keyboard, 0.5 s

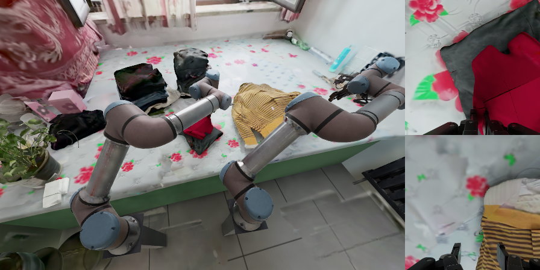R 858 621 774, 6 92 38, -98 13 -17, 51. L 39 731 738, -5 100 1, -95 -4 -30, 10. Camera 844, 0 79 61, 100 0 0

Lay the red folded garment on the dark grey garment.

R> x1 L> d6 f10 w2 x10
